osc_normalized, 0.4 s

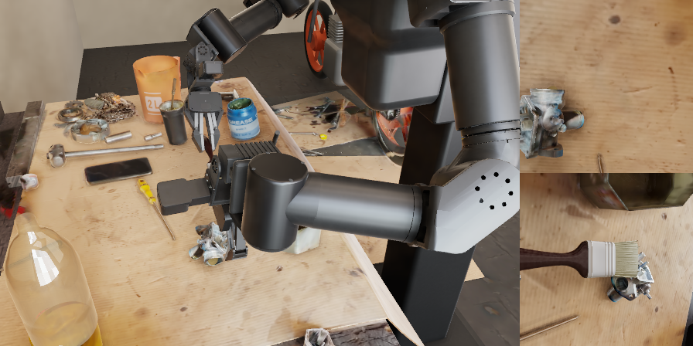R 332 -127 136, 7 66 -75, 99 7 15, 18. L 352 176 126, 17 -35 -92, 7 -93 36, 107. Camera 440 823 701, -20 -80 -56, -97 25 -1

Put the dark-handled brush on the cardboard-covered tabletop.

[0.041, -0.187, -0.223, 0.100, 0.153, -0.402, 1.00, 0.019, -0.145, -0.085, -0.030, -0.001, 0.000, -1.00]
